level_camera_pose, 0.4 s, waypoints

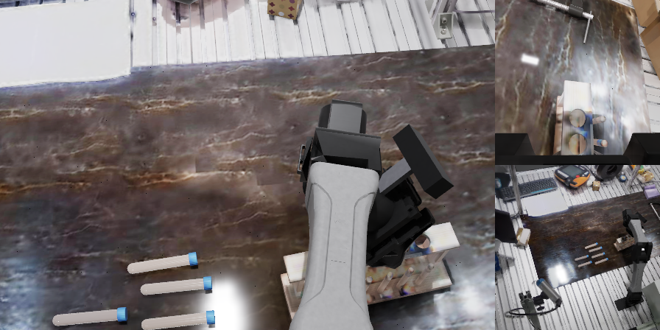R 191 726 288, 70 71 -4, 21 -26 -94, 34. Camera 805, 0 86 50, 100 0 0
R548682322570571496521474406034

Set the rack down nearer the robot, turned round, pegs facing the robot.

R551682323573569496519475405000
